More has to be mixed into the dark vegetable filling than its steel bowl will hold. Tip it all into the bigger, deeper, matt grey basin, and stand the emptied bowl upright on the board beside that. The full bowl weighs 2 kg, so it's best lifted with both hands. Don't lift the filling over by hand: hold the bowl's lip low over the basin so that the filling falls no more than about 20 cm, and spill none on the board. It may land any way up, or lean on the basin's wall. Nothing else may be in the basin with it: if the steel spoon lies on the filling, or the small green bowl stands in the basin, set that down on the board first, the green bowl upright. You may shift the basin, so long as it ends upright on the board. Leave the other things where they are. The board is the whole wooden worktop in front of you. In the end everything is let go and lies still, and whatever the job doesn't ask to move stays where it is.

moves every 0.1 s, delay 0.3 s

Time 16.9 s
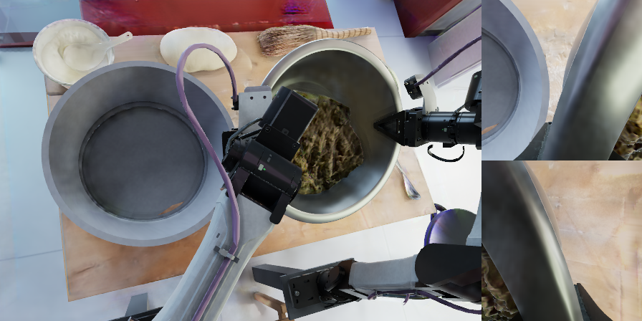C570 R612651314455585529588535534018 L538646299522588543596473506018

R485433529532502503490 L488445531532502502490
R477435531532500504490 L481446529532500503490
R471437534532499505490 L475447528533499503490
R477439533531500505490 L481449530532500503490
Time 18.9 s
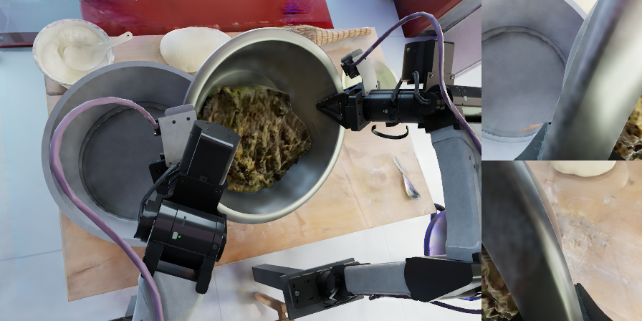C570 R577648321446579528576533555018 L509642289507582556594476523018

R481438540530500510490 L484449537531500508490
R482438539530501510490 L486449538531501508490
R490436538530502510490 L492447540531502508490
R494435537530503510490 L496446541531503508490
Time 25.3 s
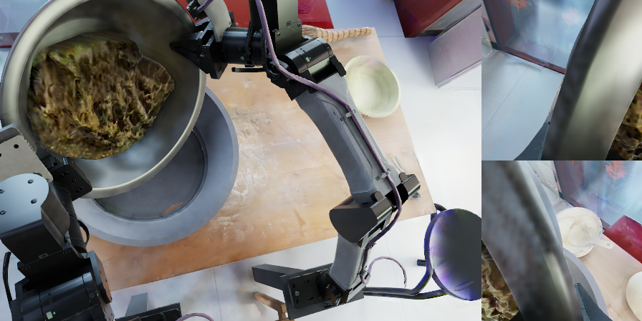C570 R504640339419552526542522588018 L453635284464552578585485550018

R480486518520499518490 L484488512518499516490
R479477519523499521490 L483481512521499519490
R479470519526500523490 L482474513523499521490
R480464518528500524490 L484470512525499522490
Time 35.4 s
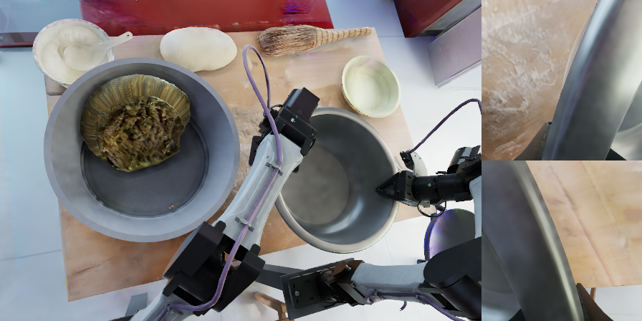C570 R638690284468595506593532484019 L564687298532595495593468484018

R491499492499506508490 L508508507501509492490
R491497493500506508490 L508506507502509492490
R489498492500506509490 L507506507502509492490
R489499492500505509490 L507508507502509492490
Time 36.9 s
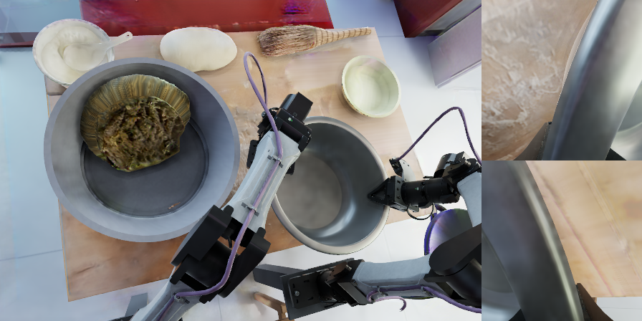C570 R639699281466594501592533480019 L565696298530595488593468484018

R489496492499505509490 L504506505503507495490
R488496492499505509490 L503506505503507497490
R488496491498505509490 L503505503503506498490
R488496491498504509490 L502504502503506498490
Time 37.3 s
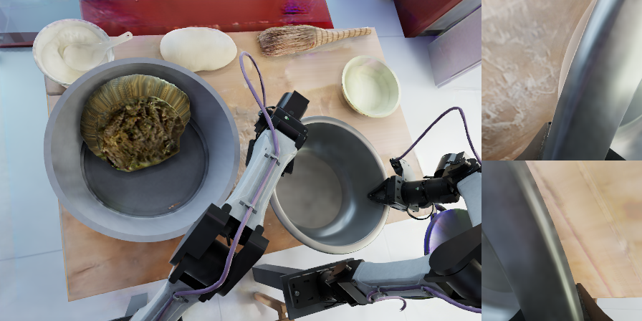C570 R639699282466594502592533480019 L565696298534593487592464484018

R488495491498504509490 L502503502503506499490
R488495490498504509490 L501503501502506499490
R488495489497504509490 L501502499502505500490
R489495489497504509490 L501501498502505500490
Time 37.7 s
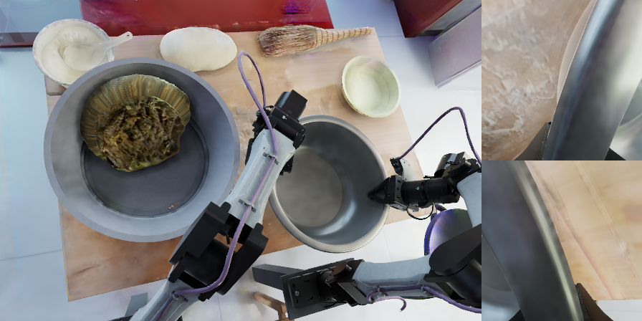C570 R639699282466594503592533479018 L566697299536592487591462483017

R489495489497504508490 L500500498501504501490
R489496490498503508490 L500500497501504501490
R489495491497503507490 L500499497501504501490
R490495491497502507490 L500498496500503501490
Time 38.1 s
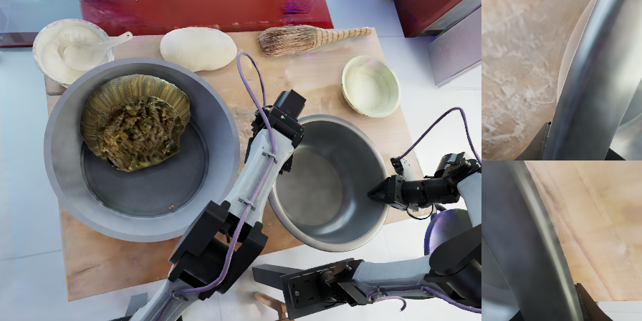C570 R639700282466594504592534479018 L566698300537592488590461481017

R490495492497502506490 L500498496
R490495492497502506490 L500498496
R490495493497502506490 L499497496
R491495494498502505490 L499497497
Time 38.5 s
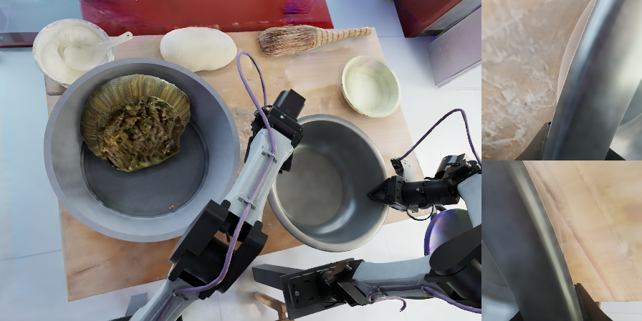C570 R639700282465594504591535478018 L566698301537592489590461480017

R492495496498501504490 L498497497
R493496497499501503490 L499497498
R494496499 L499497499
R496497500 L500498499
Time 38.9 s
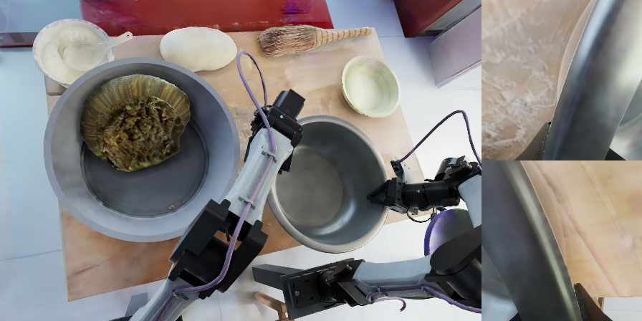C570 R638700280463593503590537477018 L566698300537592488589461478017

R497497501 L500498500
R497498503501502502540 L502499499498496499540
R497499504502503502540 L503500496495492499540
R500496506503504501540 L503497496493490498540
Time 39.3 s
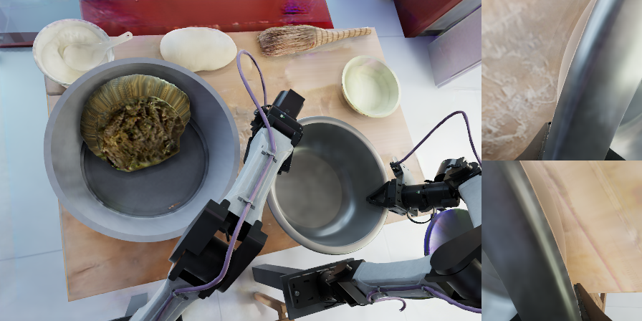C570 R637699279462592501590537476018 L566698300537592487589461478017

R506494511505504499513 L503493496492487498513
R511488511505504498507 L501485498493488497508
R516481512506503497500 L499477501494489497500
R522472513507502495500 L496468503496490496500
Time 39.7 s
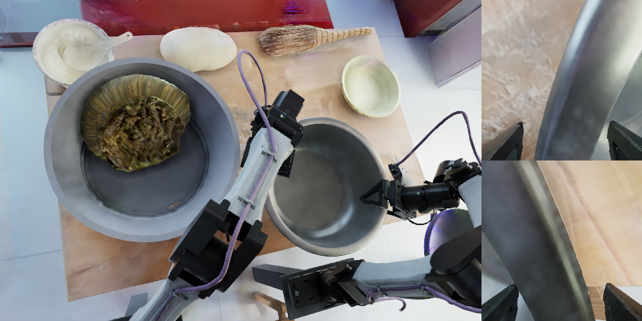C570 R635698277458591499588540475064 L565698299535593486590462476063

R524467511508501494500 L493461505497490496500
R524464509508500493500 L488459505500492495500
R524462506509499492500 L486454506502493494500
R523465505509499491500 L487454505505494493500
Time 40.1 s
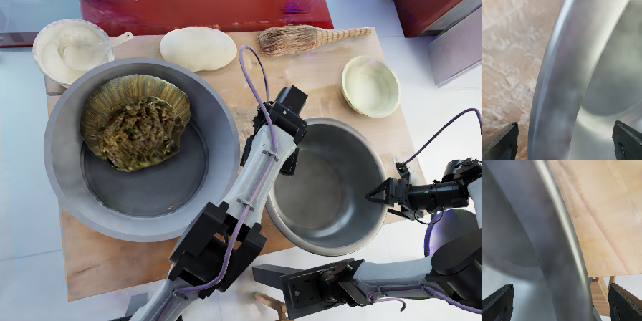C570 R637693278457590499587541473067 L564693299535593485590463477067

R522468504509498490500 L483450508507494494500
R519476503508498490500 L482453510508494495500
R518481504508497489500 L489462509508495495500
R516488505507498490500 L496476505504494496500
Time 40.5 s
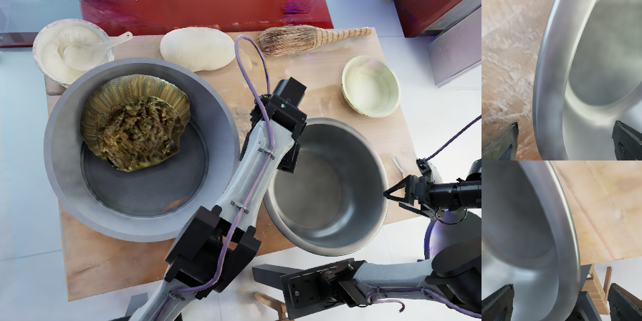C570 R642682278460591504588540475067 L562686300538592486588460473067

R515492508506499491500 L500483502501493496500
R515494509506500492500 L500486502500492496500
R515495510506500492500 L501486502500491496500
R515496510506500492500 L501486502500491496500
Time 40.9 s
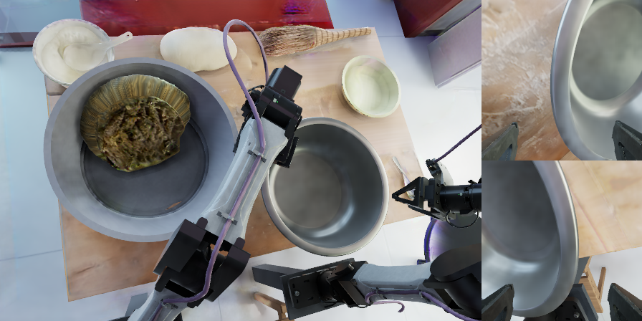C570 R644678277462592505590538478067 L558678303539592493586461467067

R515496510506500492500 L501486502499490496500
R514497510506500492500 L501487502499491496500
R512498508505501494500 L501492502498492497500
R508499506503500496500 L502497501498493497500
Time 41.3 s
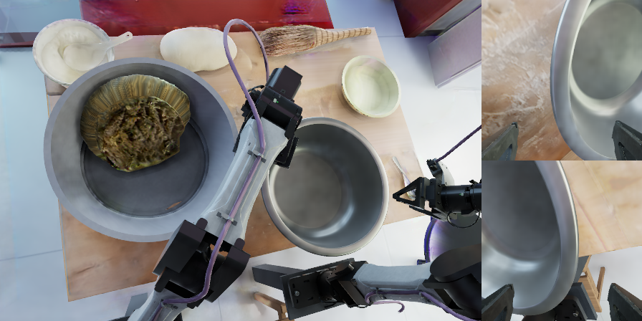C570 R644677277463593505590538478067 L558677303539592493586461467068

R505500504 L503501500498495498500
R502501502 L503501500498497499500
L502500500
hold
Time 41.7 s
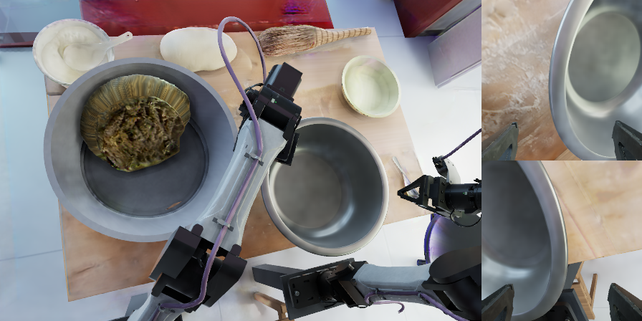C570 R647676279468594510592534479067 L557675303541591496587459472068

R498501500
R498501499
hold
hold
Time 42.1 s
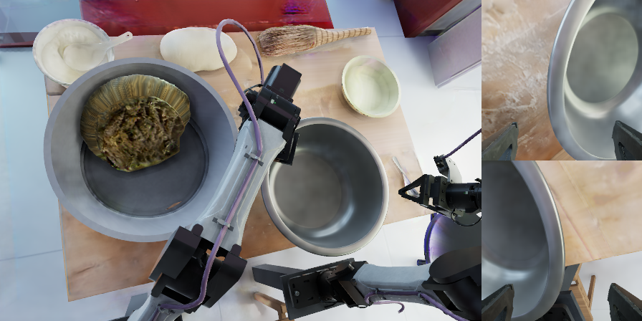C570 R648676279469594510592533480067 L558675303542591496587458475068

hold
hold
hold
hold
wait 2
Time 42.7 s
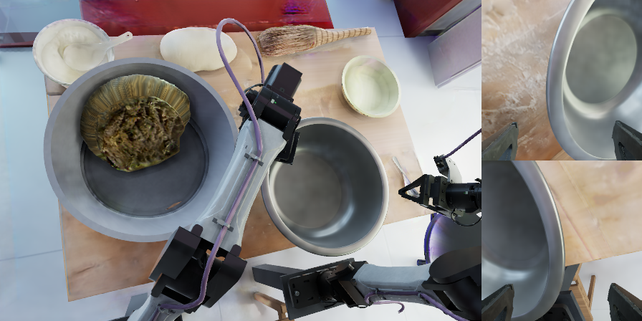C570 R648676279469594510592533480067 L558675303542591496587458475068

hold
hold
hold
hold
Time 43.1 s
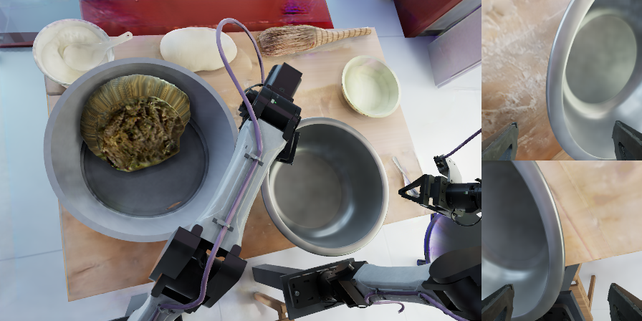C570 R648676279469594510592533480067 L558674303542591496587458475068

hold
hold
hold
hold
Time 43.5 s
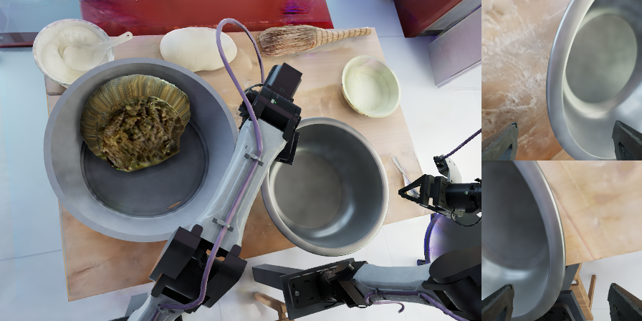C570 R648676279468594510592533480067 L558674303542591496587458475068

hold
hold
hold
hold
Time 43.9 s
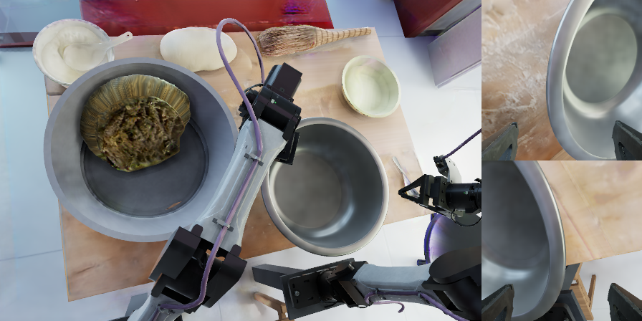C570 R648676279468594510592533480067 L558674303542591496587458474068

done
